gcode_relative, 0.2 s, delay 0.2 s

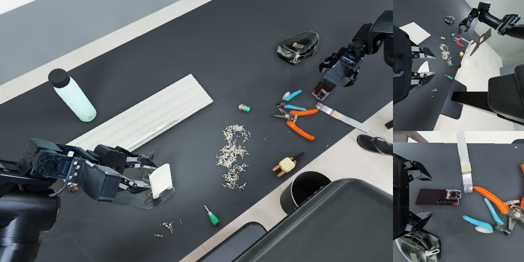R 356 -659 48, 4 -16 -99, 97 25 0, 83. L 358 69 252, -36 -60 -72, -53 76 -37, 37. Camera 171 64 821, 34 -23 -91, -57 -82 0

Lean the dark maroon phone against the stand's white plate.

T1 G91 G1 X0.9 Y-0.1 Z-10.1 A-0.2 B0.4 C0.0 S73.9
T2 G91 G1 X0.0 Y0.0 Z0.0 A0.0 B0.0 C0.0 S36.4
